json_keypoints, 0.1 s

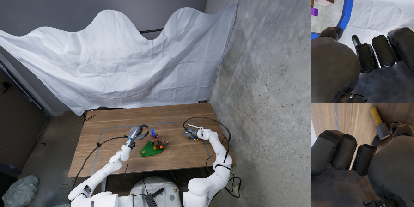R 614 -371 14, 50 -35 -79, -57 -82 0, 27, tips -69 -147 219, -69 -184 220, -31 -144 124, -10 -148 121, 4 -149 111. L 546 19 272, 34 -81 -48, 93 24 27, 22, tips -50 145 224, -47 175 225, -23 143 133, -4 147 129, 11 154 118. Camera -90 -40 1311, 67 -1 -75, -6 -100 -3
{"right": {"points": [553.9, -328.8, 108.6, 627.2, -352.0, 13.5, 600.1, -390.5, 13.7], "thumb": [-69.0, -147.4, 219.1], "index": [-68.6, -183.7, 220.3], "middle": [-31.4, -143.9, 124.3], "ring": [-10.0, -148.2, 121.3], "little": [4.3, -149.5, 110.8]}, "left": {"points": [505.2, 115.6, 330.6, 565.8, 23.9, 278.0, 526.8, 14.0, 266.9], "thumb": [-49.5, 144.7, 224.4], "index": [-47.3, 175.3, 224.6], "middle": [-22.8, 143.2, 133.2], "ring": [-3.5, 147.1, 129.3], "little": [10.6, 154.3, 117.6]}}

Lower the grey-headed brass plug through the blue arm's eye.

{"right": {"points": [556.3, -330.3, 106.0, 629.6, -354.1, 11.2, 603.3, -391.5, 11.3], "index": [-68.8, -184.2, 220.5], "middle": [-31.4, -144.0, 124.1], "ring": [-9.9, -148.0, 121.6], "little": [4.2, -149.7, 110.6]}, "left": {"points": [505.2, 115.6, 330.7, 566.6, 24.2, 278.4, 526.1, 13.9, 266.8], "thumb": [-49.0, 145.6, 224.0], "index": [-47.2, 175.1, 224.5], "middle": [-22.8, 143.3, 133.0], "little": [10.5, 154.5, 117.4]}}
